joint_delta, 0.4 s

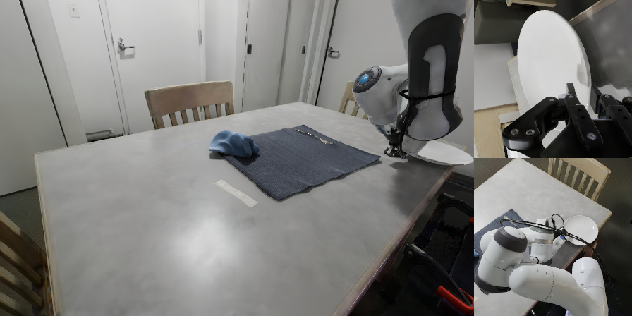R joints 42 54 -57 -146 -26 164 40, 315 -316 31, -29 -74 -61, 23 56 -79, 22. Camera 190 518 312, 66 -59 -47, -64 -76 5

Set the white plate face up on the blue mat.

R495503507503501501503501
